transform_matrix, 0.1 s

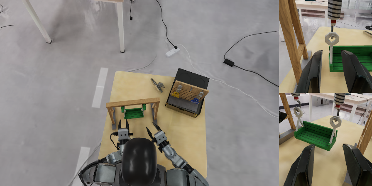R 251 -44 113, 80 60 -10, 60 -79 6, 37. L 268 106 117, 99 13 -9, 13 -99 1, 26. Camera 9 22 1073, 42 1 -91, 7 -100 2
right matrix: 0.045 0.605 0.795 0.251 0.104 -0.795 0.598 -0.044 0.994 0.055 -0.099 0.113; gripper: 0.037
left matrix: 0.092 0.134 0.987 0.268 0.020 -0.991 0.133 0.106 0.996 0.007 -0.093 0.117; gripper: 0.026

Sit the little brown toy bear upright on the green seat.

right matrix: 0.036 0.639 0.768 0.247 0.131 -0.765 0.630 -0.045 0.991 0.078 -0.111 0.111; gripper: 0.036
left matrix: 0.101 0.111 0.989 0.267 0.026 -0.994 0.109 0.109 0.995 0.015 -0.103 0.130
